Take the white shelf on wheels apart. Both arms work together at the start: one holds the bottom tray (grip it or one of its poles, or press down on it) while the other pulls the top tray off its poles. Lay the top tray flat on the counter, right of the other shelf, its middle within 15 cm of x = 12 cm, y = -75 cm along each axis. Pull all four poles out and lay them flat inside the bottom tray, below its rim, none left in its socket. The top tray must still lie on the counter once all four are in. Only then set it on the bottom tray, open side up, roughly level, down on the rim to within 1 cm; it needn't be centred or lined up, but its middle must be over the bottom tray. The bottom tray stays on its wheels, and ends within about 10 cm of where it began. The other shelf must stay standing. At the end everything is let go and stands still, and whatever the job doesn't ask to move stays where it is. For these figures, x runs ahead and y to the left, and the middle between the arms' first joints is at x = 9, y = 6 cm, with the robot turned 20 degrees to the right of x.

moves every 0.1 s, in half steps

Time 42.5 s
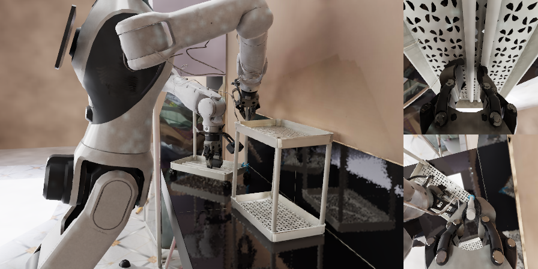C511 R546551603501583556600500498011e532465498 L512603605500600499439499421022e457509653

R504480510 L490506503e507488503
R503472510 L490508504
R503466508 L490508503
R501456507 L488508502
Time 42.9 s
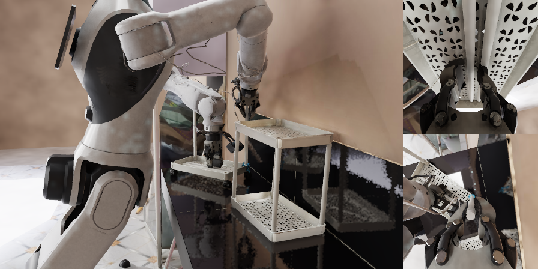C511 R546549603501583555600500498011e532463498 L512603605501600499439500421022e458508653

R500448506 L488510504
R500454500 L497500503
R497466492 L503492503
R500478496 L503482503
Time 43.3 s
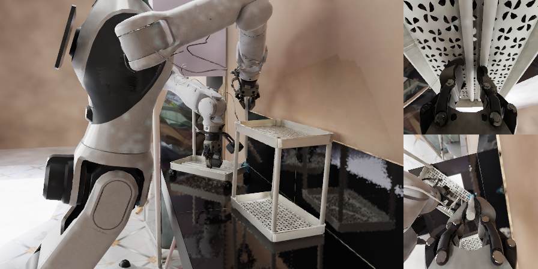C511 R545541604501582557600500498011e531460496 L511602606499600500439499421022e458507654

R501490498 L504472502
L501450498497498492500e490468520
L502432496495498487500e475460531
L506428490483496467500
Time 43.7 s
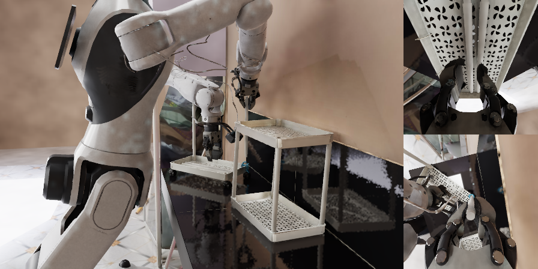C511 R545540603501582557600500498011e531459495 L513592604508600495440501420022e453502658

L513430479471492449500
R492498493500496500490 L506440481466490445500
R486498486500494500490 L505448476465492443500
R476498475500490500490 L503452477465490443500
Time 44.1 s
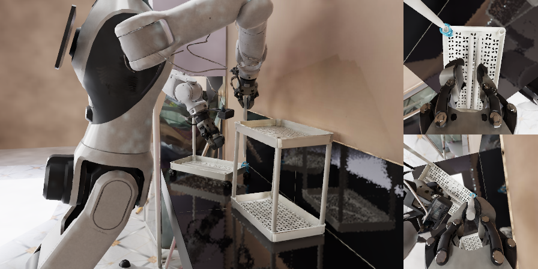C511 R543540601499582557600500502011e531458493 L517578599550582473447505416022e433497665

R469498466500486500490 L501454477464490444500
R464500461501486498490 L500456478464490444500
R464498461501486498490 L499460480464490444500
R462498461500484500490 L499462480465490447500e466532488
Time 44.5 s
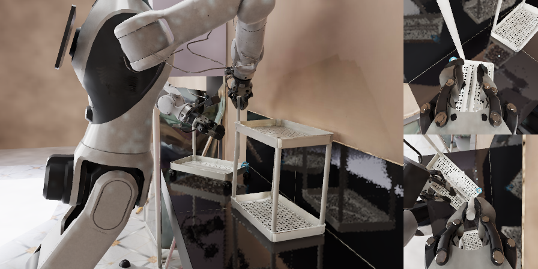C511 R535540594493582557599500512011e531456486 L520566594582542460454504411022e420498666

R466498462500484500490 L500466483467490448500e481550484
R473500470500490500490 L500472483471492456500
R480498479500492500490e503504477 L500480485476494464500
R491498490e503508486 L504486491486496475500
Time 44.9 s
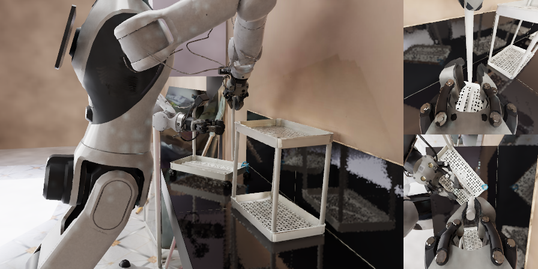C511 R530539588489582556598500520011e531456481 L521559590591506460460500409022e419507662

L502494494493498486500
L501496498496498494500
hold
hold
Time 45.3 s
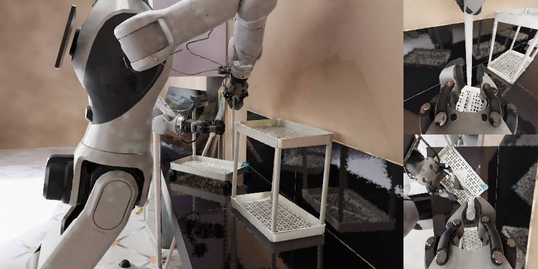C511 R530539588489582556598500520011e531456481 L522558590592501460460499408022e420510661

hold
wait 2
L510500497500500500516
L522500494500500500516
L541498489501500498510
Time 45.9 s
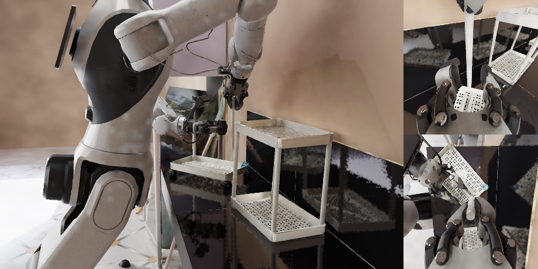C511 R530539588489582556598500520011e531456481 L524558589592501461461499408037e422511661

L552496483
L545496484
L532496489
L517498496
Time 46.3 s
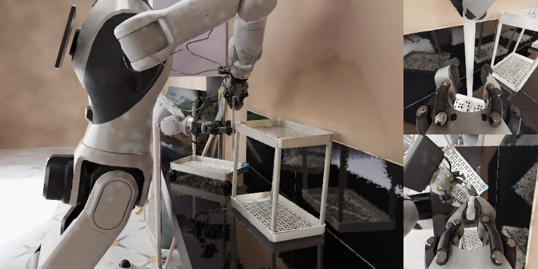C511 R530539588489582556598500520011e531456481 L532558586592500461461499408038e427515659

L507498499
hold
hold
hold
L502500501500500500462
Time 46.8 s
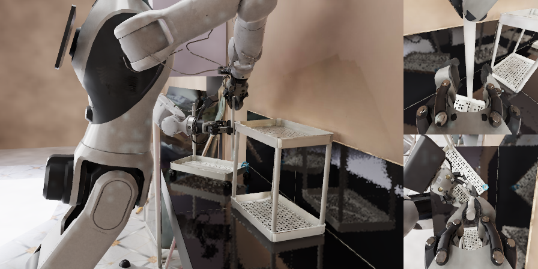C511 R530539588489582556598500520011e531456481 L533558586592500461461499408031e427515659

L500500500500500500462
L500500500500500500477
L500498500500500500490
L500498500500500500490
L499500502500500500490
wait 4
R500500500500502500528
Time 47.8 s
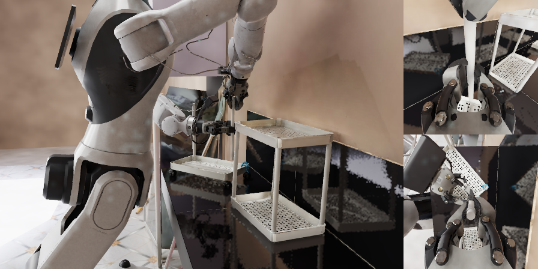C511 R530539588489582556598500520014e531456481 L533558586592500461461499408011e427515659

R500500500500502500528
R500500500500500500521
hold
hold
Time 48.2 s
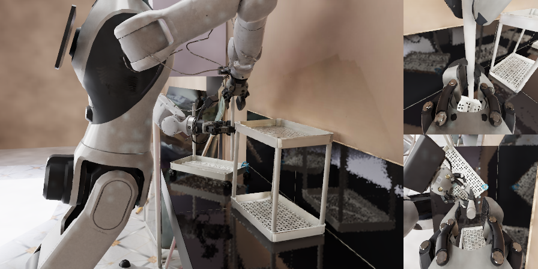C511 R530539588489582556598500520037e531456481 L533558586592500461461499408011e427515659

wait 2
R500492500 L498502510501500503490
R500484500 L496504520503500508490
R500464500 L490508539508500516490
R500450500 L485512552512502524490
